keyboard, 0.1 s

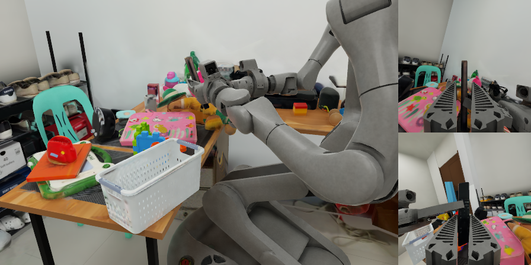R 11 279 1041, -97 -1 -24, -23 23 94, 34. L -11 243 1028, -32 1 95, 91 -29 31, 45. Camera 489, 0 40 92, 100 1 0

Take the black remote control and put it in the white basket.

R> x34 L> x45
